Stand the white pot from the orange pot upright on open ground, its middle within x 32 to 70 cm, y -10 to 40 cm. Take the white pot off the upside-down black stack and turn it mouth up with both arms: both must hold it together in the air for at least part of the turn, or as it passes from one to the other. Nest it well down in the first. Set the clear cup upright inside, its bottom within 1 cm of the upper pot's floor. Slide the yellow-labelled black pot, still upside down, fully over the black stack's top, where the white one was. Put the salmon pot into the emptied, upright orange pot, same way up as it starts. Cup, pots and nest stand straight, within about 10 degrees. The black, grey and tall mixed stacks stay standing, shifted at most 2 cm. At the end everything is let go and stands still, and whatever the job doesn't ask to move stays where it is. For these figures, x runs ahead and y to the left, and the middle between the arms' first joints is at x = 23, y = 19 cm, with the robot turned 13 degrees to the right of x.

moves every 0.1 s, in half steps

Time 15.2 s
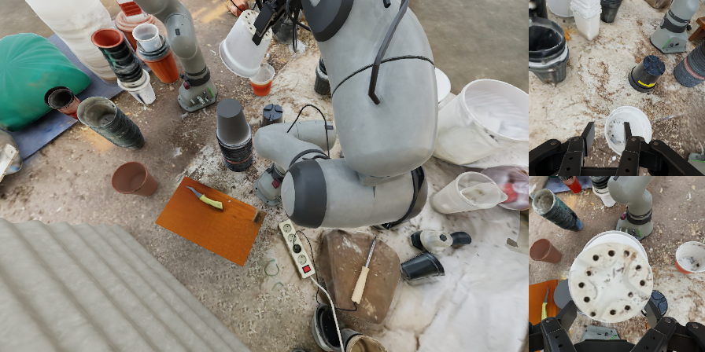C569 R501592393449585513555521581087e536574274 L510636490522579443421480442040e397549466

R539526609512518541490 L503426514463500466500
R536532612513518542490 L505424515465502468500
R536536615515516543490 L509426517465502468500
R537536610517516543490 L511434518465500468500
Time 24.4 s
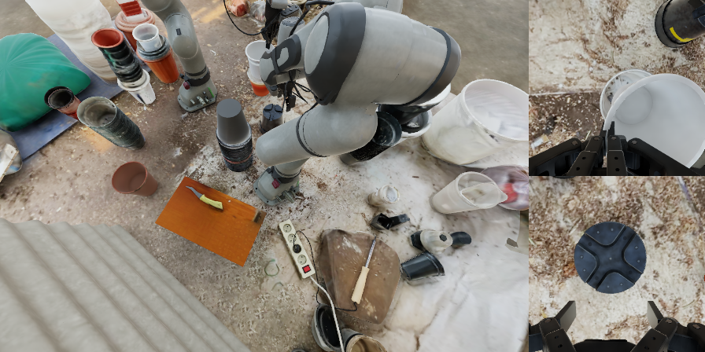C569 R523685413500600499458501591089e543552317 L506667486486598484440479423004e412547462

R488550492503494500500 L506584500
R488536492 L506568500
R486516492500498500500 L504544498
R481508491 L501538499
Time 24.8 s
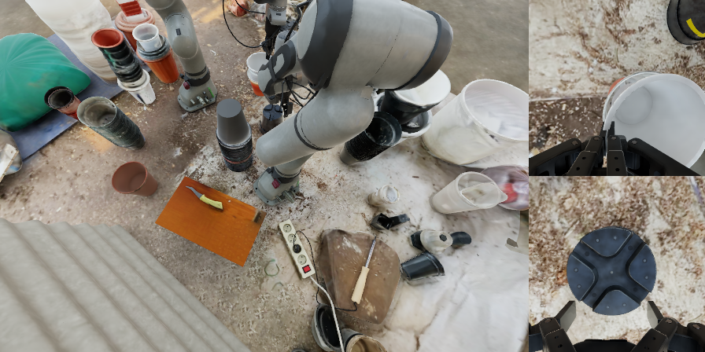C569 R521692411500600500456500590089e541550323 L506680486486598484440479423004e420547464

R478502488 L503536500
R477500490 L503536500
R486498492500500500485 L503522500
R493498496500500500485 L503508500
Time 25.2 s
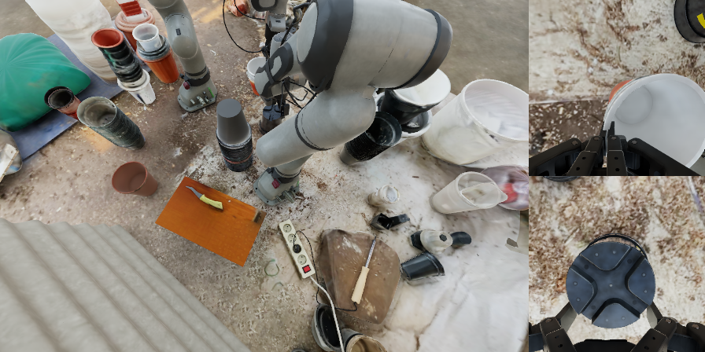C569 R518692410500600500456500590088e541550323 L506685486487598484440479423004e424548465

R497498497500500500486
R497498497
R497472497
R497448497
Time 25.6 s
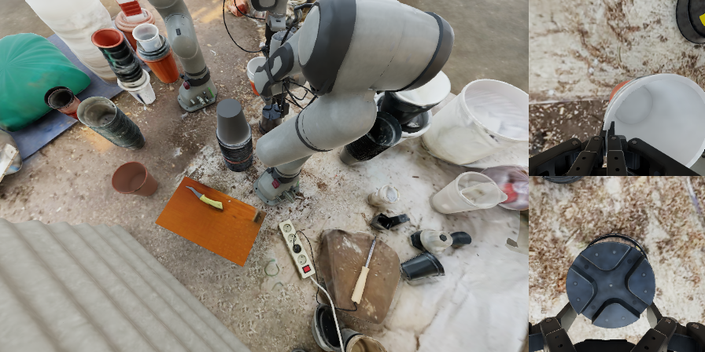C569 R517689410500600500455500590088e542551320 L506685486487598484440479422004e424548465

R501432499
R504438496e536524440
R501466499e523514472
R500488497
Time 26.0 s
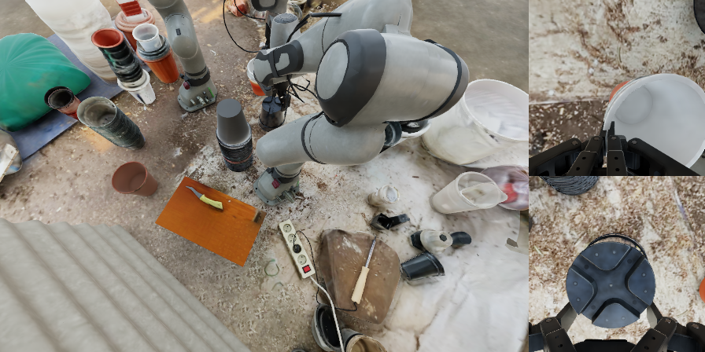C569 R517679409499600500456500590088e547555310 L506685486487598483440479422004e424548465

R503504500
hold
hold
hold
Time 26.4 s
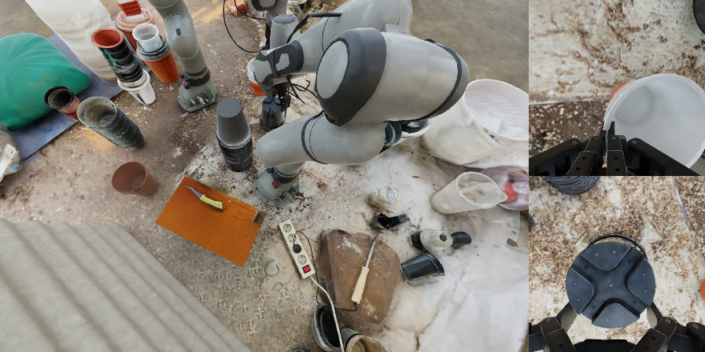C569 R517679409500600500456500590088e547555310 L506685486487598483440479422004e424548465

hold
hold
hold
R499470501 L499500499500500500526
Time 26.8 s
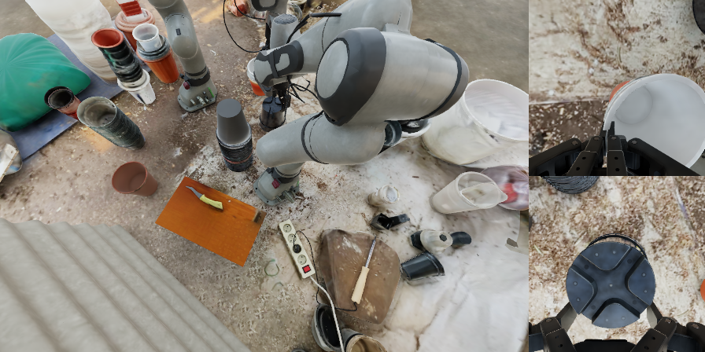C569 R517679410500600500456500590088e548555309 L506685486487598483441479422004e424548465

R499442501 L499498499500500500526
R491400498 L500498500500500500525
R486382495 L500498500500500500514
R478372488 L502472504500500500505
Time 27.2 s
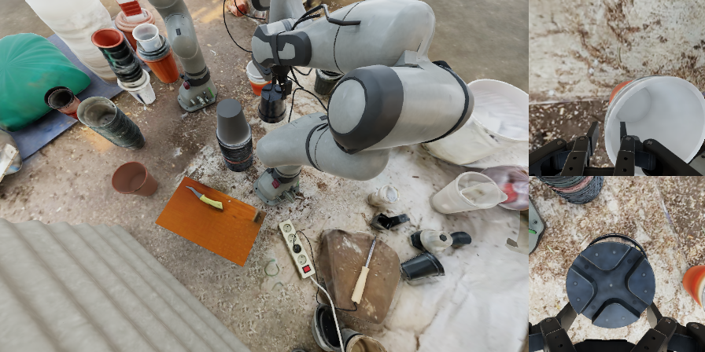C569 R516659410500600501456499590088e552560300 L506684486487598483441479422030e423548465

R475370480 L506448508
R472372471 L501432514
R473372467 L494440516500498500500
R472376463 L468458523500490500500
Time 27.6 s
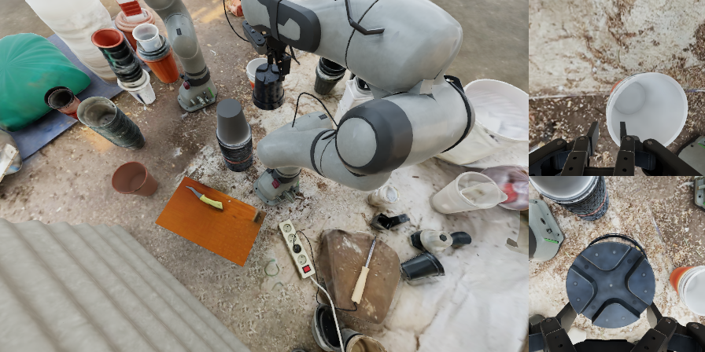C569 R511632406500600500456500590088e555564295 L506672488488598483442479422030e415547463

R469376463 L446466529500486500500
R464378459 L411470541503478500500
R460378455 L393470546503472500500
R449390443 L380470550503470500500
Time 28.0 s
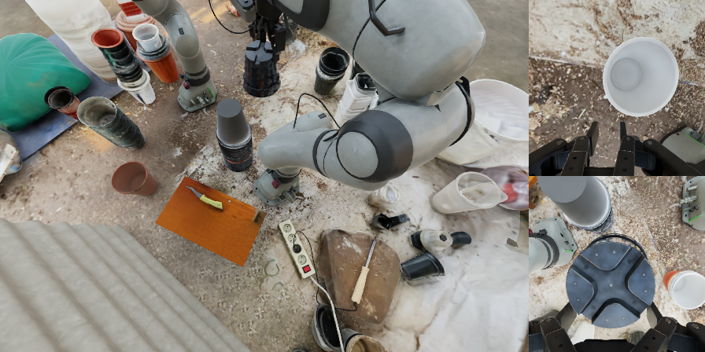C569 R505610399500600501456499590088e555564294 L491666496490598482454479414030e401549458

R443400434e479492497 L380472550501470499500
R434422418e481500488 L380474547503468500523
R432434408 L380476545503466500523
R431460398 L380472542504464498520
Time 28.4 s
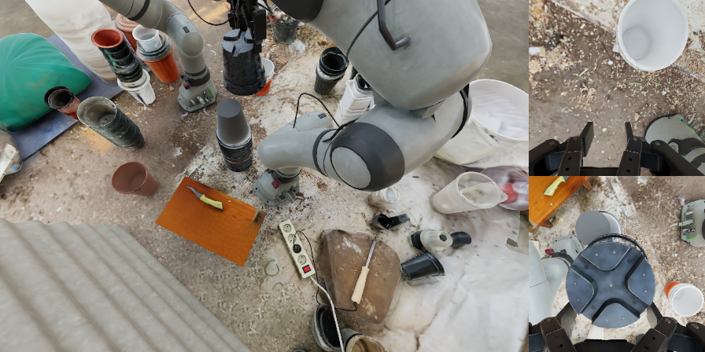C569 R490591381500600500456500590088e552564292 L463660507496598481481481404048e381558442

R432474397 L381472540504462498510
R445498415 L377468533506460500500
R458510434 L377468531504458501500
R477536460 L376468522504454501500
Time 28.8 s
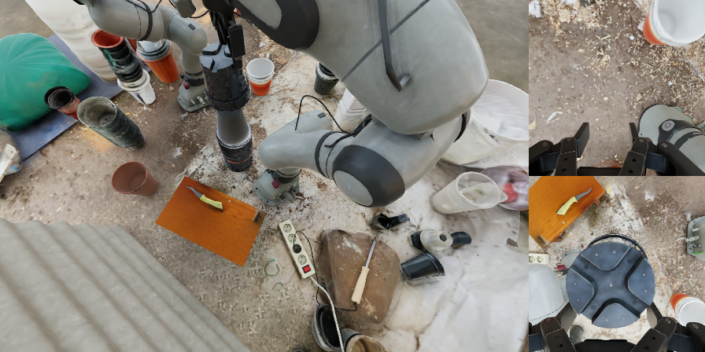C569 R479591366500600500456500590088e553567289 L437653514502599484512484402053e376570422

R486552474 L376472514507452501500
R495576490 L376474502507452501500
R497590494 L374478495506454503500
R498598496 L372482488503454503500
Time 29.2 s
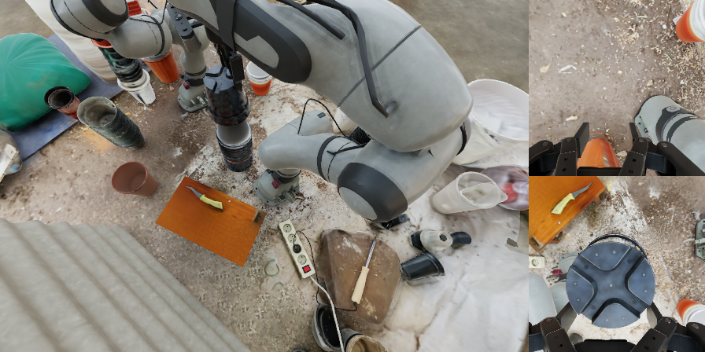C569 R478606364501600499456501590088e556571285 L411647514505599490547489412053e384581404

R497596494 L373482487504454504500
R498580496e506528473 L374480477506454503500
R498570496e503524476 L376478470504456504500
R498552496 L381474458504454504500
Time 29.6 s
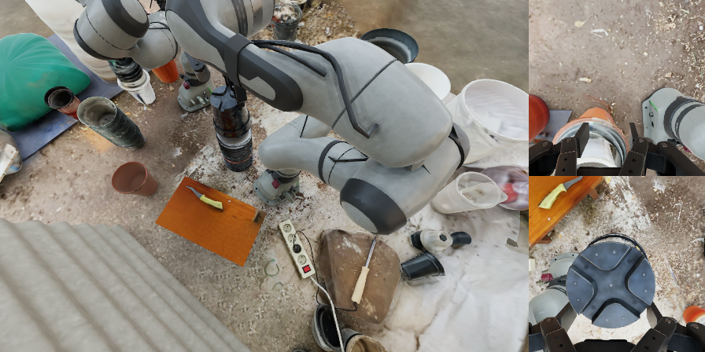C569 R478622364500600500456501590088e558576281 L384642509505600495575493434053e397587395

R498544496 L383472455505454507500
R497532497 L393470448505456507500
R498526496 L400470446503458506500
R498514496 L426474456502468504500
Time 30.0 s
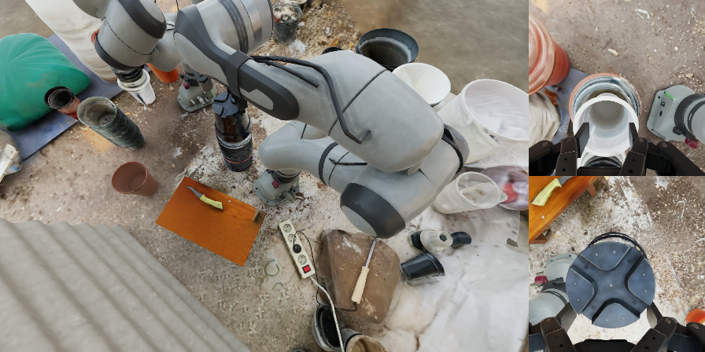C569 R478629364500600500456500590088e559577280 L362635498502600500592499461053e408589391

R498504496 L445480466502476504500
L475494488500488503500
L491500498
L500504503
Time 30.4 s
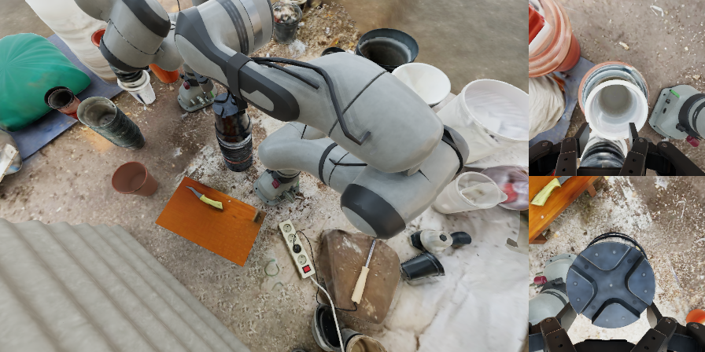C569 R478629364500600500456500590088e559578279 L358633495500600500595500469053e411589391

L499502504
L499502504
L499502504
hold
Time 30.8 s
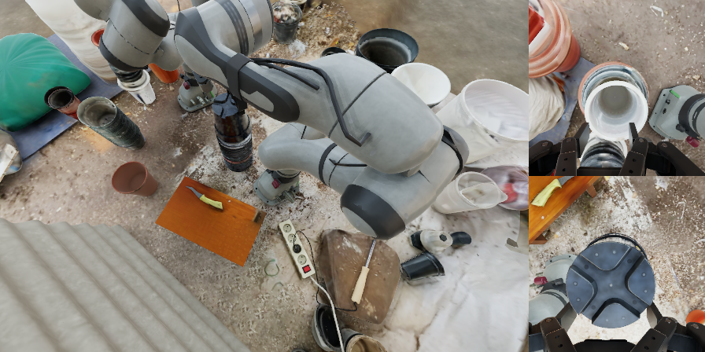C569 R478629363500600500456500590088e559578279 L358634495500600500595500469053e411589391

hold
hold
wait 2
R501500501500498500514 L503526497501500501500
L507552493502500504500
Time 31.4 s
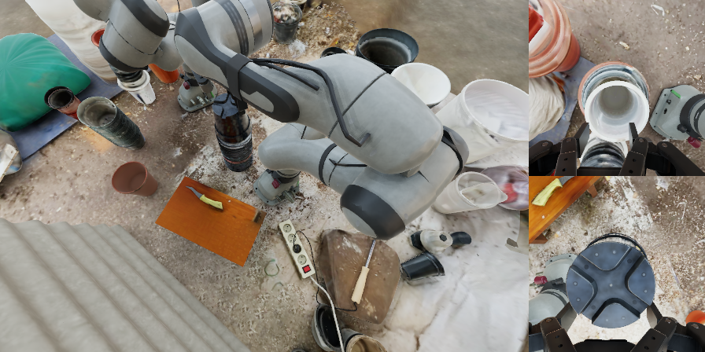C569 R478629363500600500455500589088e559578279 L358636495500600500595500469053e411590390

R513486507 L509574490506500505500
R523470510 L508574488507500507500
R523444510 L501564493504500504500
R513430507 L501556499
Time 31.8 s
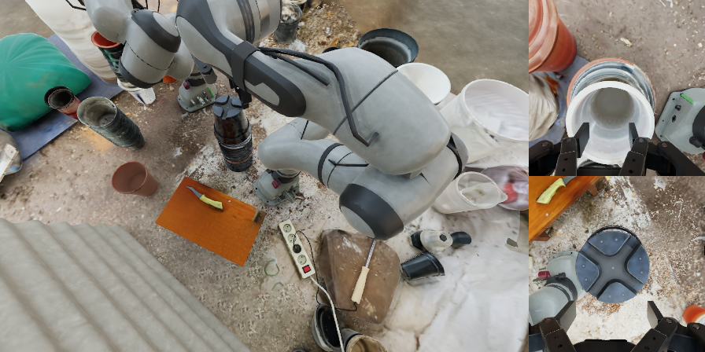C569 R481621365499600500455499589089e559578279 L359651493496600503595504469053e416599386

R519440509 L497548503
R530458514499502499500 L497546503
R562480524499504499500 L497528500501500501535
R583486530501504499500 L499508499501500501535
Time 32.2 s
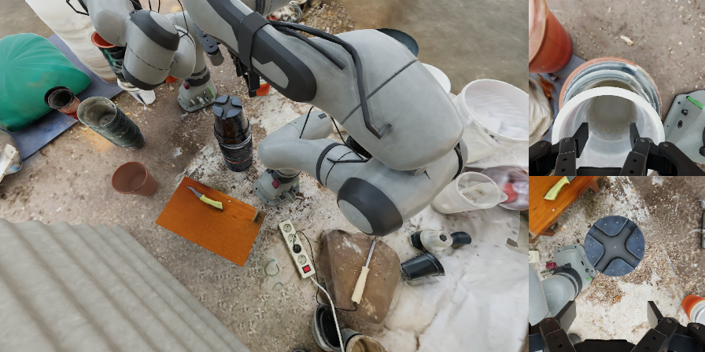C569 R490613368500600500457500590089e558578279 L359658494496600503595505469060e417599386

R609494538500506500500 L500496497500500500533
R619500542500508500500 L501498499500500500523
R625504544500510500500 L501498499500500500517
R624502543501510499500 L501498499500500500517
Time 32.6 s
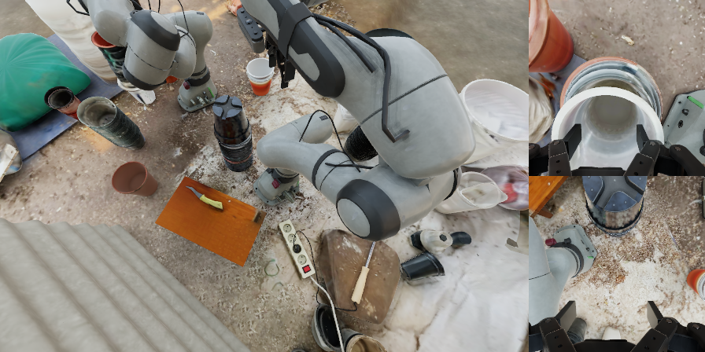C569 R515613376500600500464500593089e559582276 L358658494496600503595505469071e417599386

R623500540500514500500 L503480497500500500517
R624498543499520499500 L503462497500500500517
R625494541499528499500 L503438497500500500517
R623492540499532499500 L504430498500500500517
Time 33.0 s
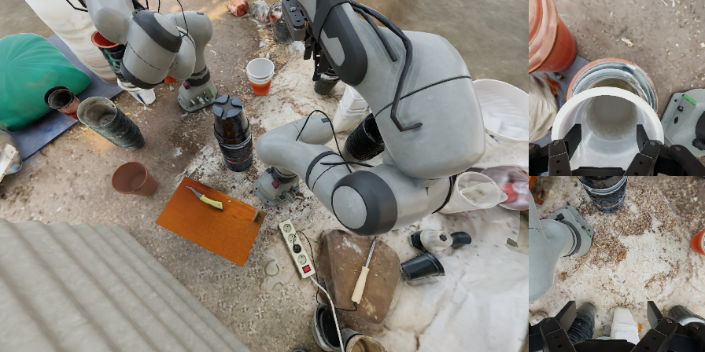C569 R541612384500600500482500598089e556581275 L359649493496600504595505469071e417598386

R624490543500534500500 L506422497499500499517
R625494544500532500500e470456527 L506422497499500499517
R617494545499528499500e476450538 L504436498499500499517
R612494543499524499500 L503452500499500501517
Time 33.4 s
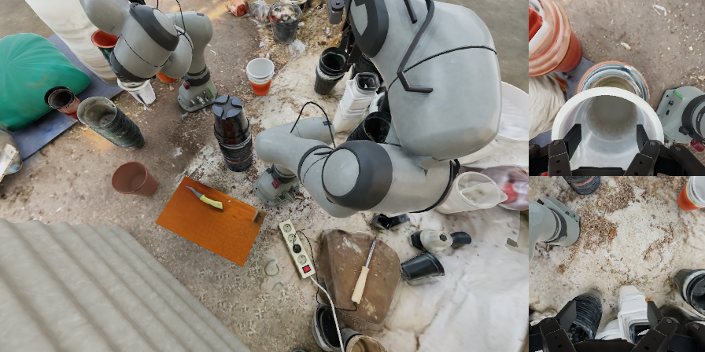C569 R566611392499600500505500600089e551574279 L360634493496600504595505469071e414595388

R588492535499516499500 L501480499500500500517
R566496528499512499500 L501494499500500500517
R529498516499506499500 L500502500499500499517
R510500509 L500500500500500500517
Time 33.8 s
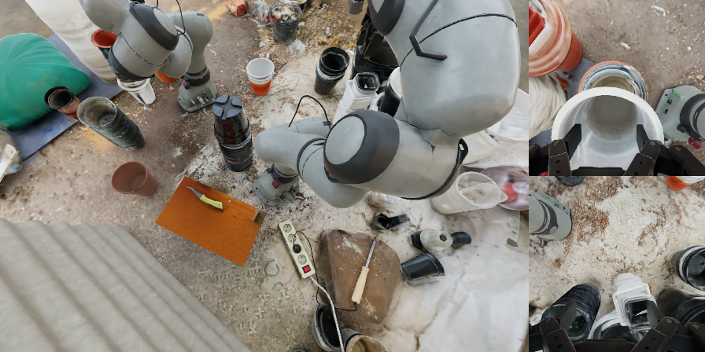C569 R577610396500600500513500599089e551569285 L360633493496600503595505469071e414595388

L499500501500500500517
L499500501500500500517
L500500500500500500517
L500500500500500500517
L525492512500500500517
L550484522500500500517
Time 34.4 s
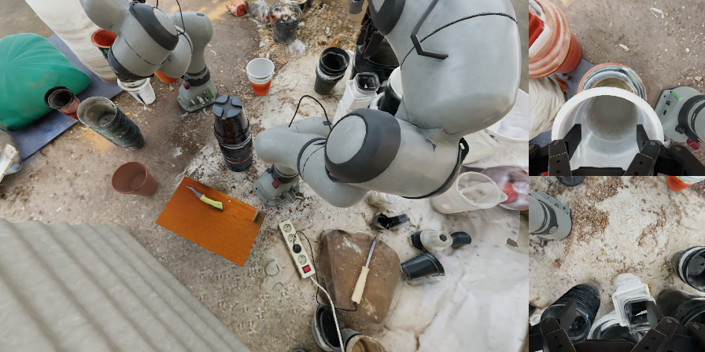C569 R577610396500600500512500599089e551569285 L363632494496600504595505468071e414594388

L591484534500500500517
L612490538499500499517
L625496541499498499517
L626498540499498501517
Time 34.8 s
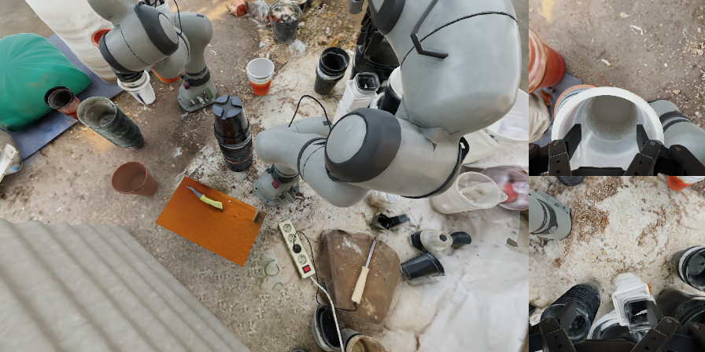C569 R577610396500600500512500599089e551568285 L386630503497600503595504468071e412593389

L627500536500500500517
L629504529499500499517
L629510516499498499517
L629516507497498500517
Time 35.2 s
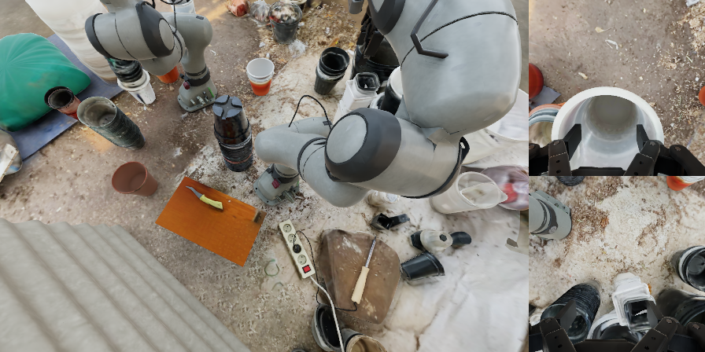C569 R577610396500600500512501599089e551568285 L413631507497600502595503468071e408589391

L630522492500500500517
L628524482499500499517
L629528475499498499517
L626530475499498499517
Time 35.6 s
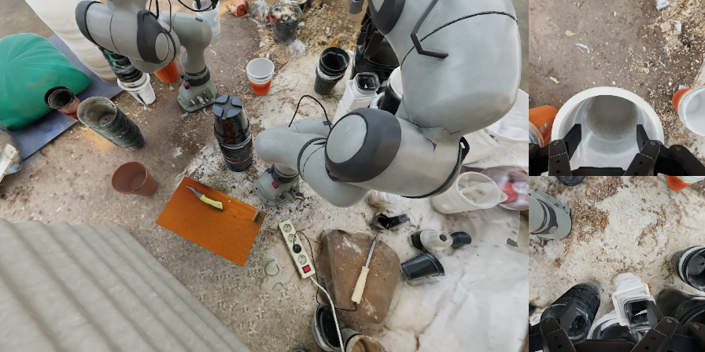C569 R577610396500600500512501599089e551568285 L440636503498600501595502468071e404588392

L623530467500500497517
L620530458500500497517
L615530446500498500517
L614532441499498501517
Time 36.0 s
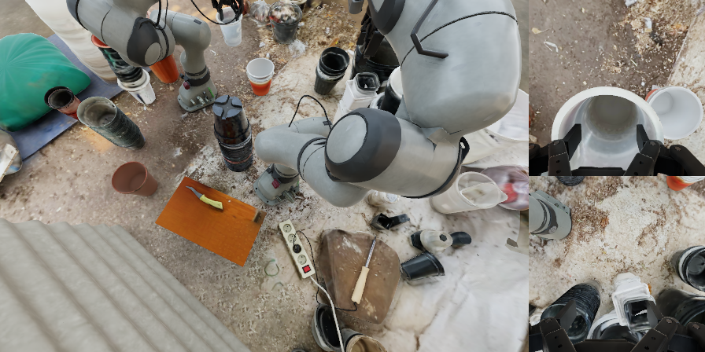C569 R577610396500600500512501599089e551568285 L465642493499600501595501468071e400586394

L612532437499498499517
L609532435499500499517
L602534433500500500517
L599534436500498500517
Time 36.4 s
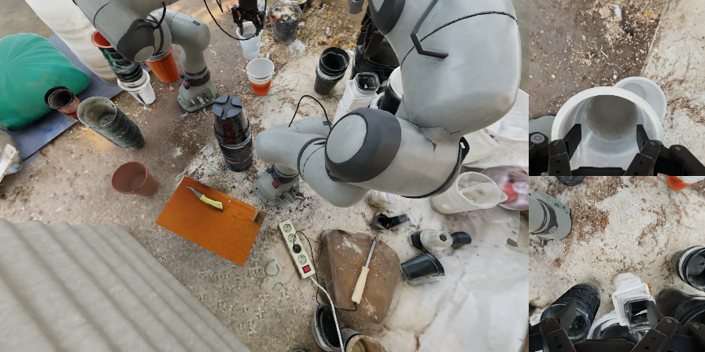C569 R577610396500600500512501599089e551568285 L487649479500600500595500468071e400581397

L577528451500498500517
L555524464500500500517
L525510485500498500517
L507504498500498500517
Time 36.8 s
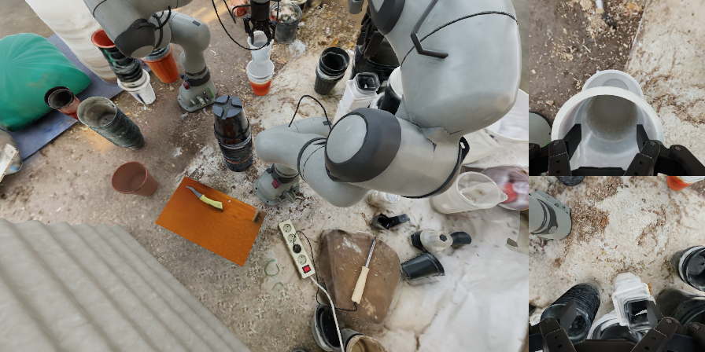C569 R577610396500600500512501599089e551568285 L496652472500600500595500468071e403579399

L497500506500500500517
L499502504500500500517
L497502503500500500517
L499502501500500500517
L500500503500500500517
L500500503500500500517
L500500500500500500517
L500500500500500500517
L500500500500500500517
L497524500500500500517
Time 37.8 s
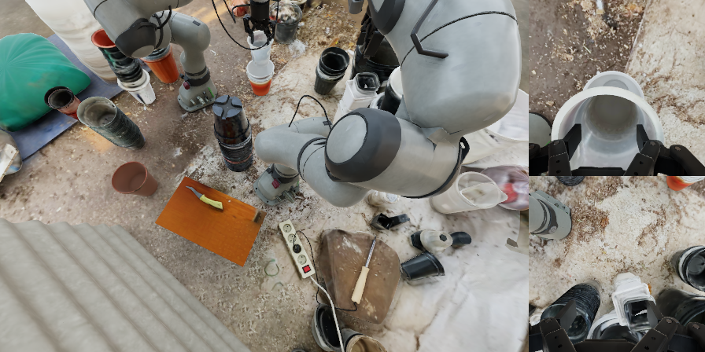C569 R577610396500600500512501599089e551568285 L496653473500600500595500468071e403578399

L494546500500500500517
L496576502500500500517
L499586501501500499517
L503590500501500499517
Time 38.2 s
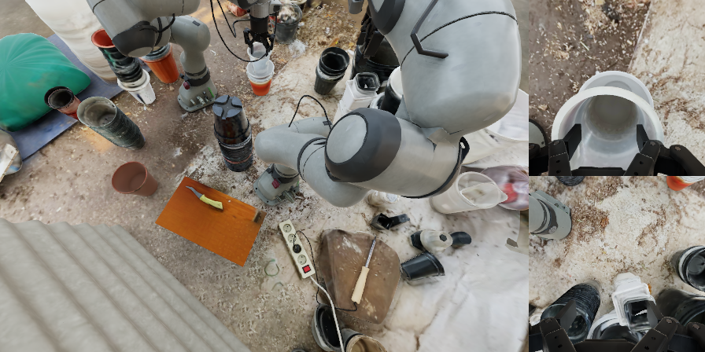C569 R577610396500600500512501599089e551568285 L495668473500600500595500468071e404577400

L503588500500500497517
L503570500499500499517
L503554503500500500517
L504538501500500500517
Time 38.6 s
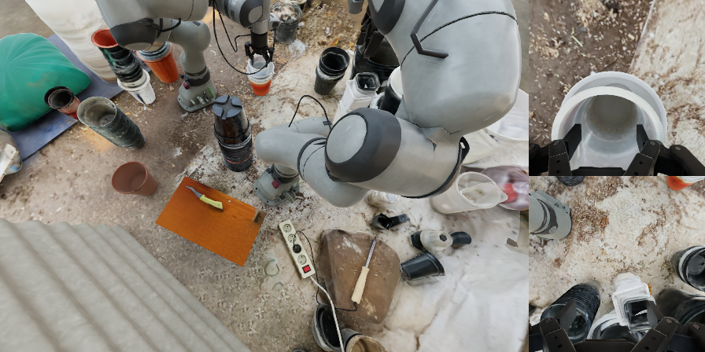C569 R577610396500600500512501599089e551568285 L495681473500600500595500468071e408574402

L503536500500500500517
L500534500500500500517e520500496
L501534501500500500517e522502496
L501520501501500499517
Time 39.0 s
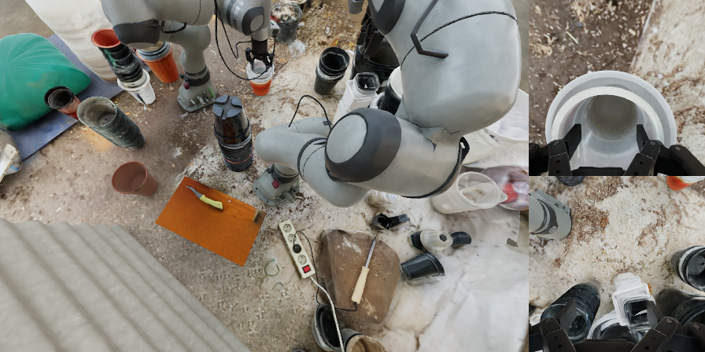C569 R577610396500600500512501599089e551568285 L495688473500600500595500468071e412573402

L501506501501500499517
L500500500500500500517
L500500500500498500517
L499500501500498500517
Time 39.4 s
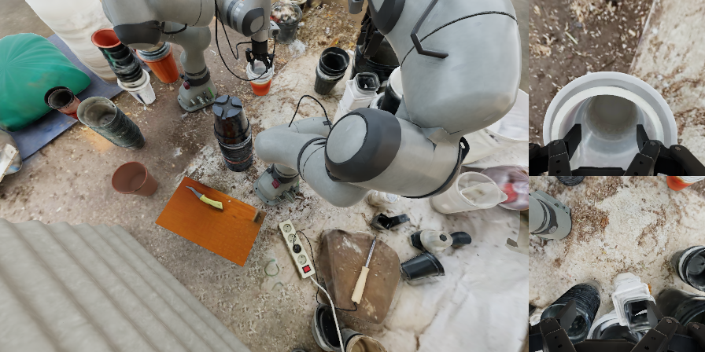C569 R577610396500600500512501599089e551568285 L495688473500600500595500469071e412573402

L500500500500500500496
L500498500
hold
hold
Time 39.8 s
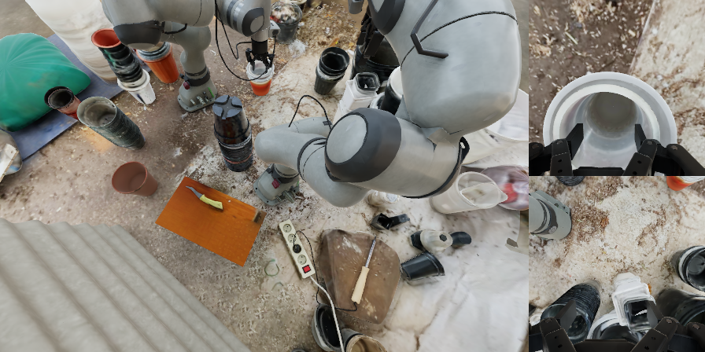C569 R577610396500600500512500599089e551568285 L495688473500600500595500468067e412574402

L500484500500500500491
L500470500500500500491
L499458499500500500493
L499456499
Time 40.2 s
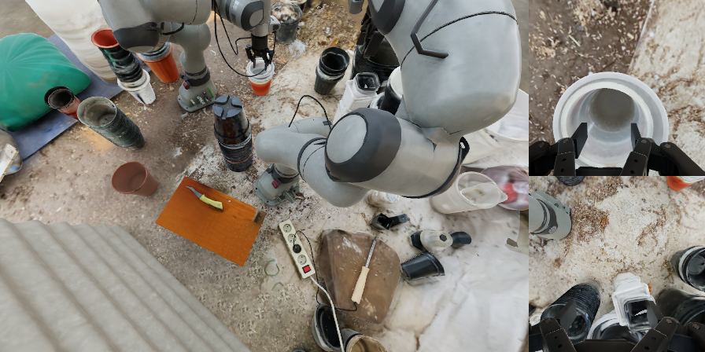C569 R577610396500600500512500599089e551568285 L495682473500600500595500468058e409575401

L499444499
L499434499e480522484
L499440499e484520488
L497454500
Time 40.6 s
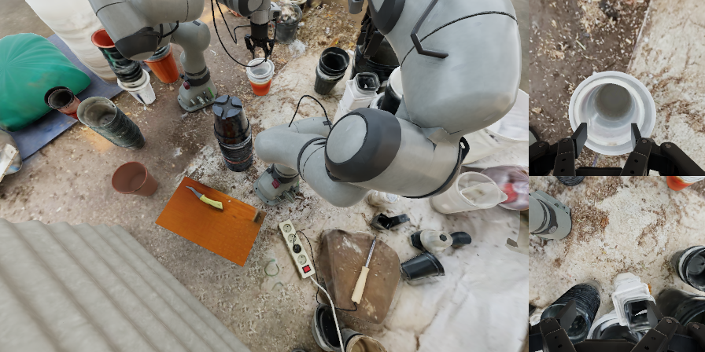C569 R577610396500600500512500599089e551568285 L496670473500600500595500468058e405579398

L499478501
L497492500
hold
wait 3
L481488518
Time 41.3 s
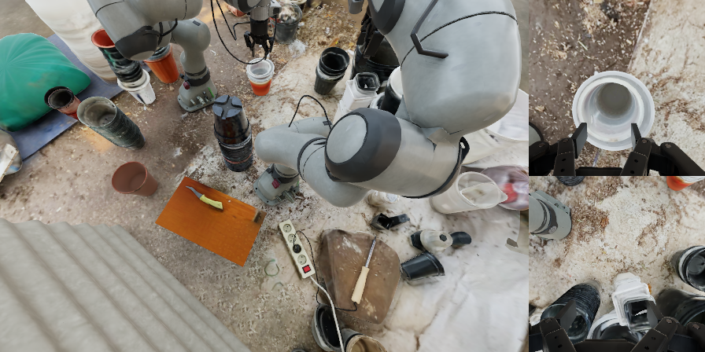C569 R577610396500600500512500599089e551568285 L495667474500600500595500469058e404579398

L462474536
L432456557
L418448566499498501500
L404444572499496501500
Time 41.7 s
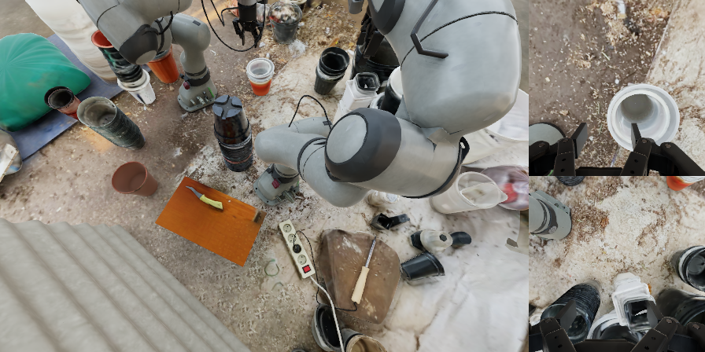C569 R577610396500600500512500599089e551568285 L481659485500600501595500470058e402583396

L402444571499496499500
L398446567499492499500
L395448561500490500500
L390450551499486501487
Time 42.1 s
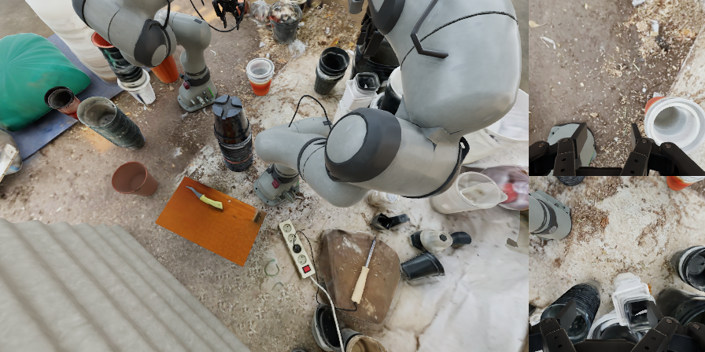C569 R577610396500600500512500599089e551568285 L459648499500600501597500477057e406586393

L386450544499482501487
L378454532500478500489
L376458525500474500500
L372464510499470499500
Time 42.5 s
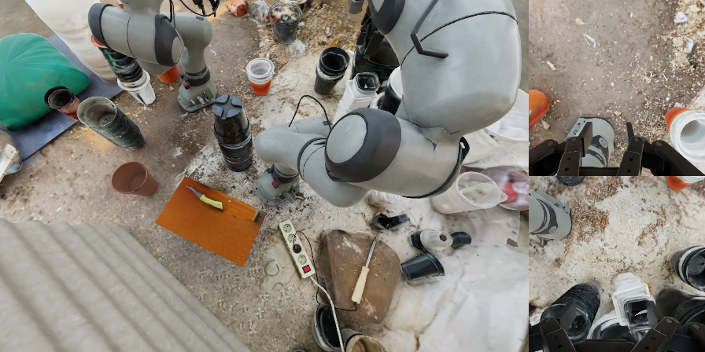C569 R577610396500600500512500599089e551568285 L434639505500600501600500496045e415590390

L371466504499466499500
L372466491500460500500
L372468483500456500500
L376470470500454500500e553500508
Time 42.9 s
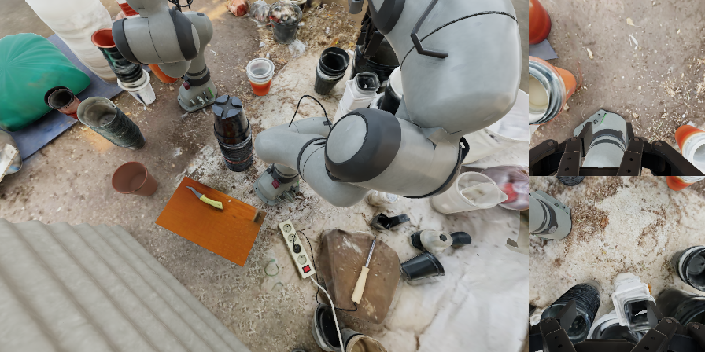C569 R577610396500600500512500599089e551568285 L408632503500600501596500527045e427592390

L375472464499454499500e547490514
L382472451499460499500
L384472443499462499500
L390472431500468500500
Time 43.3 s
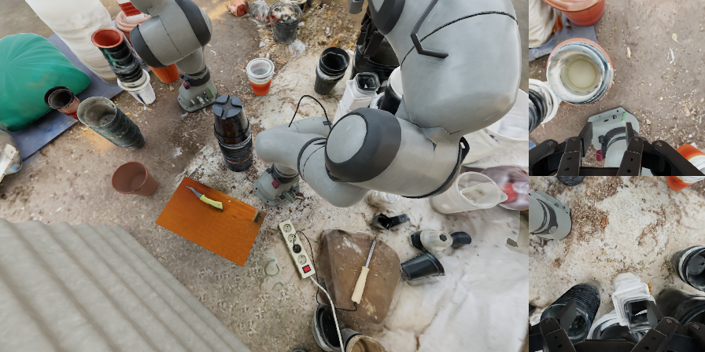C569 R577610396500600500512500599089e551568285 L383627493500600501583499555045e436590393

L394474427500474500500
L399476421499480499500
L399476418499484499500
L402474415497488500500
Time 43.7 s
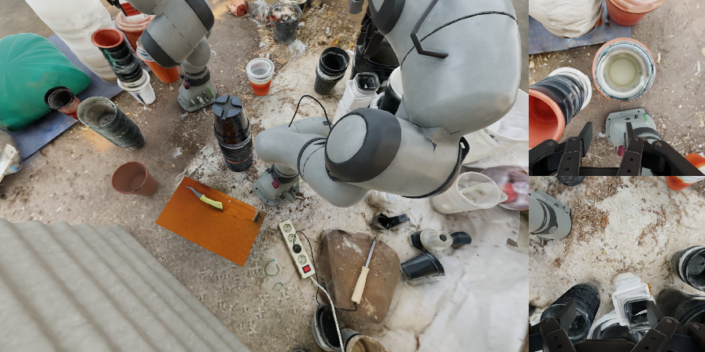C569 R577610396500600500512500599089e551568285 L362622476500600501574500567045e440588396

L403474411500490500500
L409476413499490499500
L413478414499492499500
L432484435e473484503
